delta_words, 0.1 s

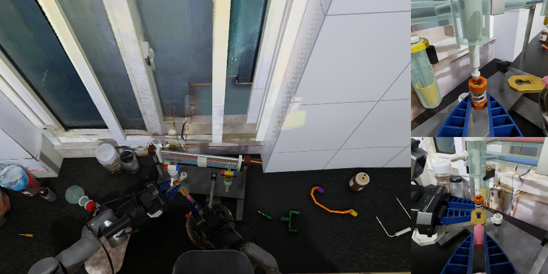R -65 1162 331, -60 26 76, 78 0 62, 13. L -129 1189 408, 78 14 61, 61 0 -79, 19. Camera 1316, -1 89 45, 100 2 0

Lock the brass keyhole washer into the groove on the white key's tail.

R right 0 tipaway 0 close 13 L left 2 up 4 tipaway 0 close 19
